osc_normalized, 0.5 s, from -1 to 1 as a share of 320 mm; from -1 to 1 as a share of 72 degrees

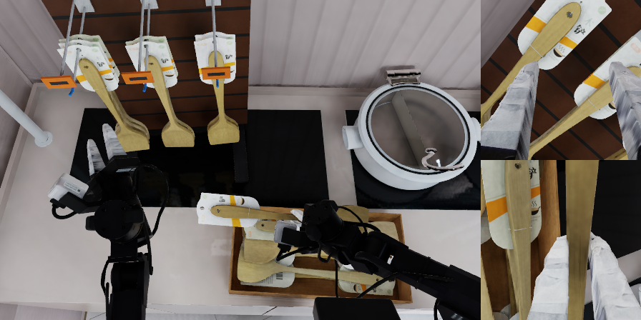R 311 44 203, 52 43 -73, 84 -10 54, 16. L 365 421 476, 89 43 15, 23 -70 68, 49. Camera 72 161 1042, 42 2 -91, 3 -100 0

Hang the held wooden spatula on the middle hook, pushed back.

[0.187, 0.330, 0.178, 0.222, -0.282, -0.140, 1.00, -0.042, -0.219, -0.136, -0.170, 0.165, 0.099, 0.02]
